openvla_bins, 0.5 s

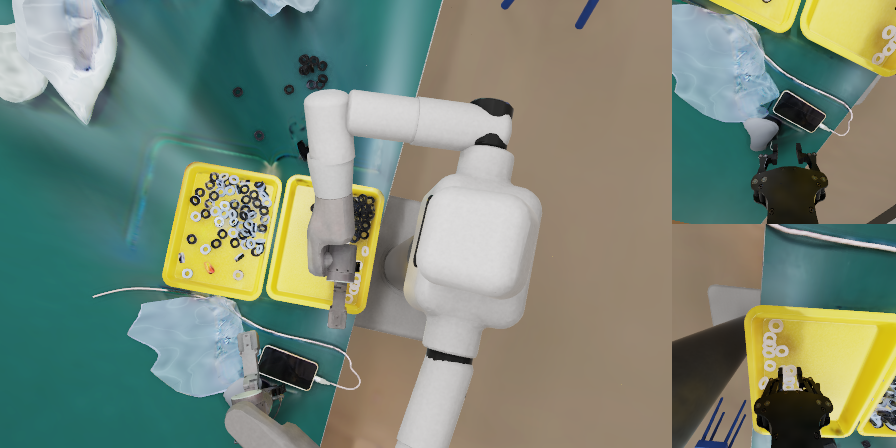R 16 109 1421, 1 11 99, -100 -9 2, 25. L -162 390 1297, -1 11 99, 98 -21 3, 34. Camera 1465, 0 -11 -99

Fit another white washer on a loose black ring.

102 87 118 129 130 144 0 128 128 128 128 128 128 127
